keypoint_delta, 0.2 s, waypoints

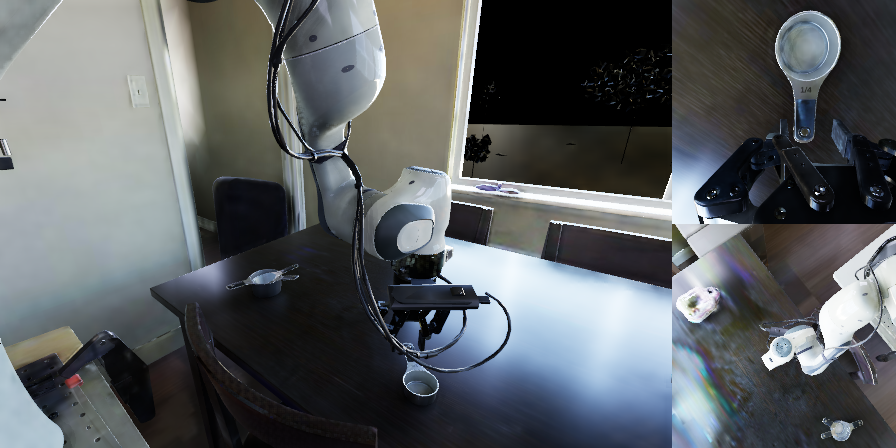R 133 437 523, -3 100 1, -100 -3 -3, 51. Camera 478, 0 33 94, 100 1 0

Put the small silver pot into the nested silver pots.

R503517499511499499502503496
